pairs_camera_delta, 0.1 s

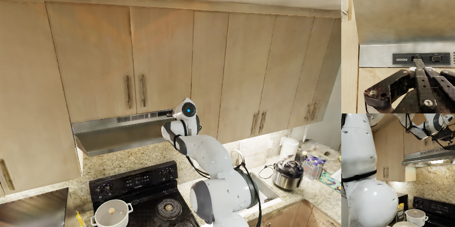R 25 10 1212, -17 8 98, -98 7 -18, 0. Camera 1417, 0 -93 -37

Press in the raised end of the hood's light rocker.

position x=-3 y=-16 z=+13 rotation rx=+1.4 ry=+0.9 rz=+0.4 grip=+1
